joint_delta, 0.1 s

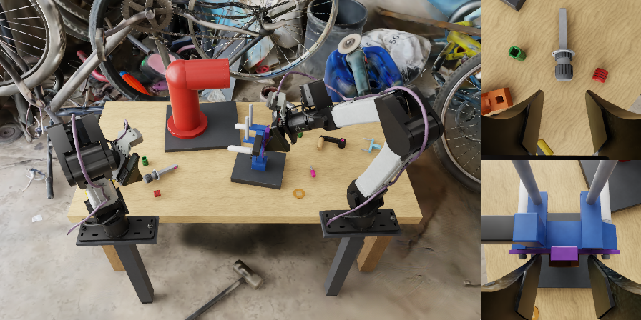R joints 26 78 34 3 -41 -30, 246 -98 547, 21 84 -50, 97 -24 0, 57. L joints 27 68 21 -32 50 76, 193 308 480, 46 -63 -63, -81 -59 0, 51. Camera -578 26 1402, 66 -3 -75, -4 -100 0

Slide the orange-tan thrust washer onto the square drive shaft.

R500500500500500500499 L487509489571496458501
